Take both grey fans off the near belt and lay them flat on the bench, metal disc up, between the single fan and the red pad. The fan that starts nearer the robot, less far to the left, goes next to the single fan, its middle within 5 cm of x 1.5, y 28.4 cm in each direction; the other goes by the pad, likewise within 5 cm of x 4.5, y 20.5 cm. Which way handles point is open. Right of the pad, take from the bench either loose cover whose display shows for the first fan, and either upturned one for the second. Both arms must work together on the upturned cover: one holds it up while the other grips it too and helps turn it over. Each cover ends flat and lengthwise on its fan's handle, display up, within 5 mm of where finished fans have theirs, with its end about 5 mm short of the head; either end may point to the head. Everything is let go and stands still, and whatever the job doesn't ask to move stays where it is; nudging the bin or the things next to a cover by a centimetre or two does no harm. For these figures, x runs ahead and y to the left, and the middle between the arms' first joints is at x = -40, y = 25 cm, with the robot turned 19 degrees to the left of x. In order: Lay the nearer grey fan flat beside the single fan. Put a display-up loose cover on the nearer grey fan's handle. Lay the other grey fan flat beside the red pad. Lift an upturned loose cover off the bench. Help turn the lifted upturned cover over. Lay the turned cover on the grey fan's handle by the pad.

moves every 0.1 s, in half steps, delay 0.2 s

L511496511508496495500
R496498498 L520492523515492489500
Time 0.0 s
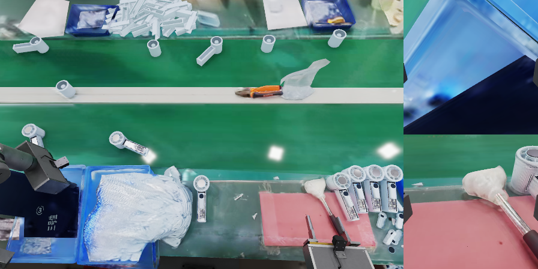C567 R581678254504538593600503494080e583653103 L376678288500600500566500425080e338644234

R496498498 L532490534523488482500
L543486545530482476500
L550484549532482474500
L550486549534482473500
L552486548534480471500
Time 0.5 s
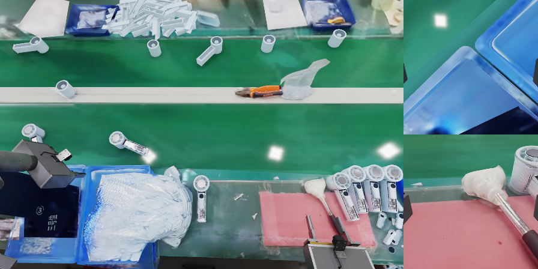C567 R581678254505538593600503494080e583653103 L385675298514597521574504433080e339648229

L549488545532480472500
L549488547534482473500
L551490546534482473500
L547504541528482476500e566550435
L541518539523484478500e566544437
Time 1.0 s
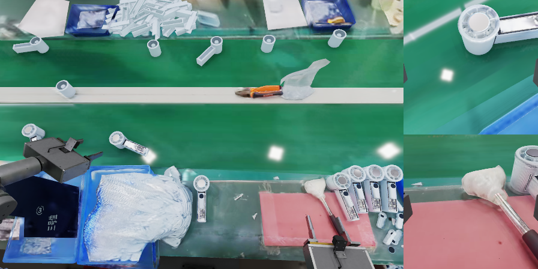C567 R581678254505538593600503494080e583653103 L399669313530577557586504449080e347660216

L530530530511492487500
L517540519
L505524512
L498508504
hold
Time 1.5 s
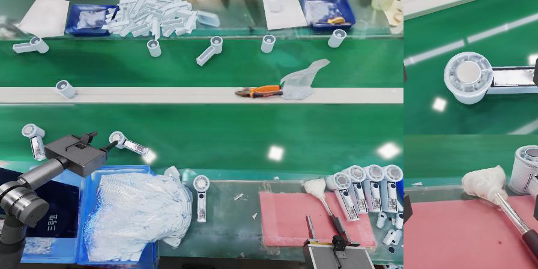C567 R581678254505538593600503494080e583653103 L407674322534564569590500456080e357667206

hold
L501518508
L503534514
L505544518498496500500
L505546520
L507538514
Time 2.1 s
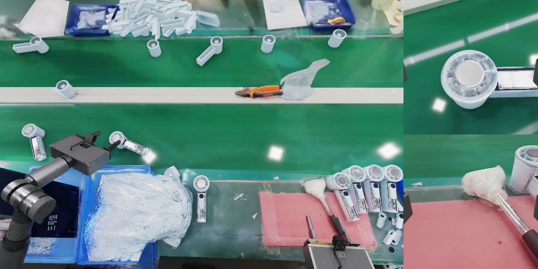C567 R581678254505538593600503494080e583653103 L408678324533564570590500457080e358668205

L505532512
L505528512
L505526512
L503514508500500500460
L500504502500500500460
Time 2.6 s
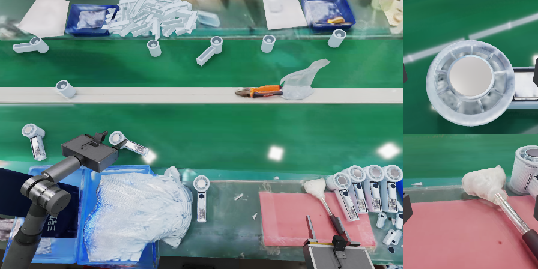C567 R581678254505538593600503494080e583653103 L409687328533564570591499458080e361668205

L498500500500498500460
L498500500500498500460
L500500500500500500460
L498500500500500500460
hold
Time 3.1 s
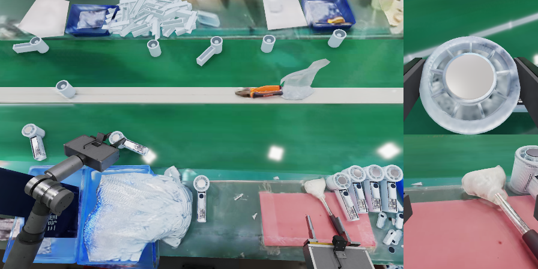C567 R581678254505538593600503494080e583653103 L409689329532564570591500458052e361668205

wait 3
R510498501496502500472 L500476500
R520496501494504500472 L500452500
R532494502492506503490 L508416499
R540492503488506503500 L516392497
R552486504486508503500 L553404482504518500490
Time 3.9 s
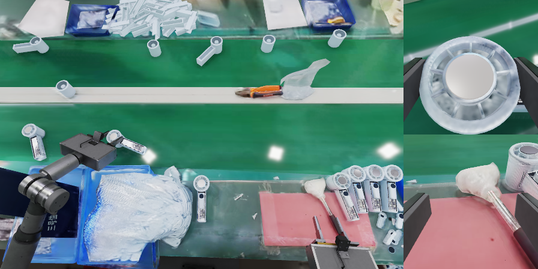C567 R584678254506541591600503492054e583654105 L409683328532565569591499459052e361667207

R563482506484510503500 L586424466504534500490
R567480507484510503500e514532559 L597454455500536500490
R567482507484512503500e521532569 L605472452502538500490
R569480507482512503500 L607480450502538500490
R569480507482510503500 L607482448500538500490
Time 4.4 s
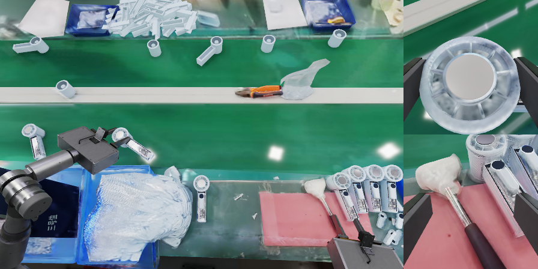C567 R598677254511556582598506483053e587660115 L428664319547564561579500439052e362663218

R571480505484512503500 L609484448502538500490
R570482503484512503500 L609488448502538502490
R570486499482510503500 L609494448500538500490
R570486499482510503500 L611496448500538500490
R572490493482512503500 L609498448500536500490
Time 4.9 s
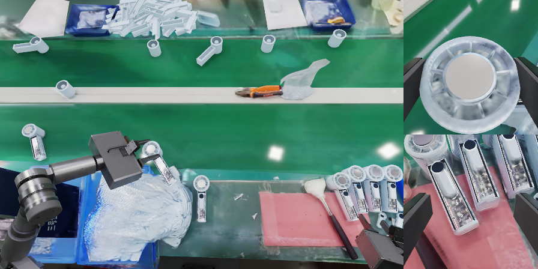C567 R616674253516571568596506472053e600664134 L456661305565564540552501415052e367660225

R572490493482512501500 L611500448502536500490
R570492491482510501500 L611502448502538500490
R569492489482510503500e565468537 L610504446500538500490
R569494487482512503500e563466536 L609506448500538502490
R571494487480512501500 L609508448500538502490
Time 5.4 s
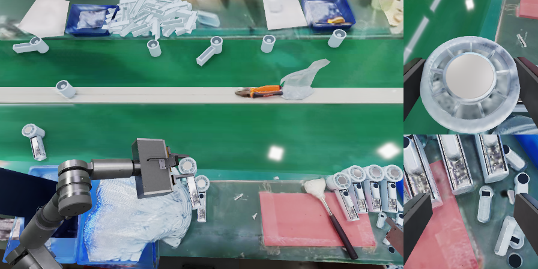C567 R633674250519583552592503461053e615660148 L485662290575564515519501402052e378654233

R557506490482510503500 L583526462500528500490e534468532
R550514494486508503500 L560546474500518500490e515480519
R530528494492504503500 L529568488500510502490
R514532499 L514572495
R506530496 L506566496
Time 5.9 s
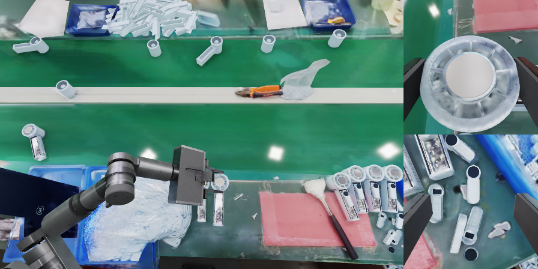C567 R648676246520591537588500452053e626654155 L507670280576565495492502400052e388648240

R500524496 L502554496
R498512498 L500528498e492504499
R498504498 L500508498e492498505
hold
hold
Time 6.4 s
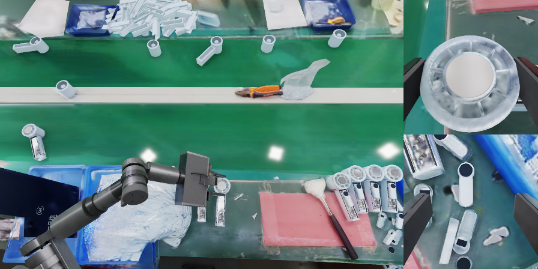C567 R650681246520591536588500452053e625655153 L509682279576565494491501400052e388650237

hold
hold
R501520510500500500476 L500506500
R501540516500500500476 L500512500
R497550516500500500492 L500512498
R497552514 L500514498
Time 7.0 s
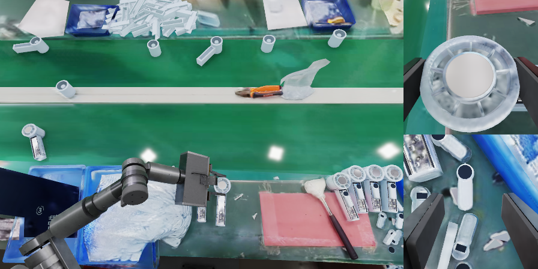C567 R650684247520591536588500452034e624656152 L509682279576565494491502400052e388650237

R494546506 L500514500
R496540500 L498514500
R498532498 L500512498
R498528498 L500514498
R498516500498500500480 L500508500500500500520
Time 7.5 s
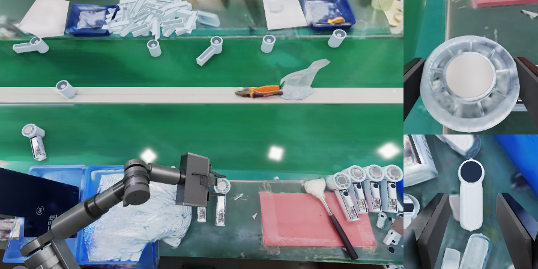C567 R650695250521591537588500452030e619658151 L509686279576565494491502400052e388651236

R498504498498500502480 L500502500500500500520
R500498502500500500494 L500500500500500500513
R500500500500500500495
R500500500500500500495
R502500500500500500495
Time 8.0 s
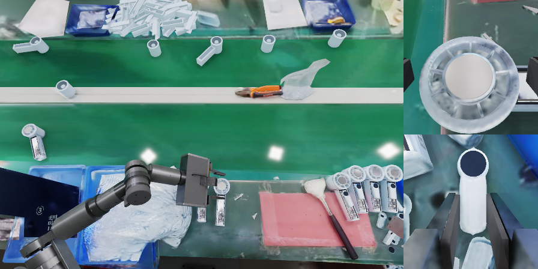C567 R650698250520591536588499452016e618659151 L509687279576565495492502400071e388651236

R500500500502500500505
hold
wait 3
R500486502 L494476500
R500472502 L490454501
R502452506 L484432503
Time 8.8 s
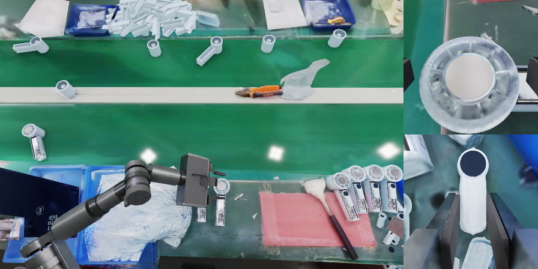C567 R650698250520591536588499452016e619659151 L509687279576565494492501400071e388651236

R505440508 L478418506
R503434510 L453426513502496500500
R499432508 L427440521502492500500
R485436511 L402466529502488500500
R471442512502498500500 L388482534500486500500
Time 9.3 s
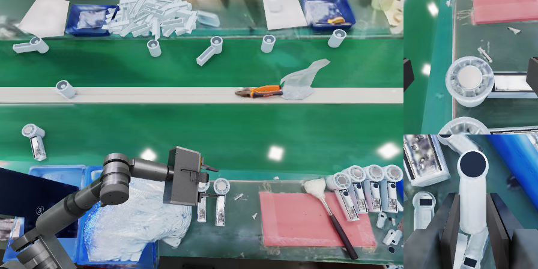C567 R649686250519592535588500453016e622657156 L501669280576565495493501400071e381648240

R445458514502494500500 L380494535498484500509
R427470515502492498500 L380496535500484500509
R421482514500490498500 L380500533500484502500
R415490514502490500500 L378502535500484502500
R413492512502492500500 L378502535500484500500
